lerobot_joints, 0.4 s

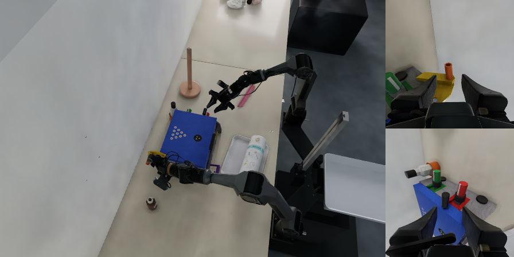R joints 8 96 -58 43 20 51, 422 -182 150, 59 32 -74, -76 -8 -64, 44. L joints -7 126 -100 -47 20 -48, 608 190 165, 76 -31 -57, 60 0 80, 45. Camera 316 639 1234, 13 -52 -84, -97 -25 0
{"right_j1.pos": 8.0, "right_j2.pos": 95.8, "right_j3.pos": -58.4, "right_j4.pos": 43.3, "right_j5.pos": 20.3, "right_j6.pos": 51.1, "right_grip.pos": 44, "left_j1.pos": -7.4, "left_j2.pos": 126.0, "left_j3.pos": -100.2, "left_j4.pos": -47.4, "left_j5.pos": 19.9, "left_j6.pos": -47.6, "left_grip.pos": 45}

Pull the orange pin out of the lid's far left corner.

{"right_j1.pos": 7.8, "right_j2.pos": 96.4, "right_j3.pos": -59.8, "right_j4.pos": 43.5, "right_j5.pos": 19.1, "right_j6.pos": 54.9, "right_grip.pos": 45, "left_j1.pos": -7.4, "left_j2.pos": 126.0, "left_j3.pos": -100.2, "left_j4.pos": -47.4, "left_j5.pos": 19.9, "left_j6.pos": -47.5, "left_grip.pos": 44}
